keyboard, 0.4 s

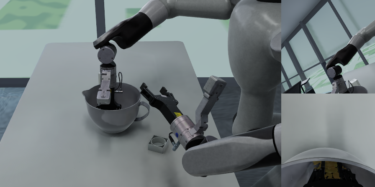R -115 757 1108, -1 98 -21, -100 0 4, 29. L 39 498 882, -44 -22 87, 75 44 49, 68. Camera 806, 0 50 87, 100 0 0

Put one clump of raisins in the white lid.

R> f7 x1
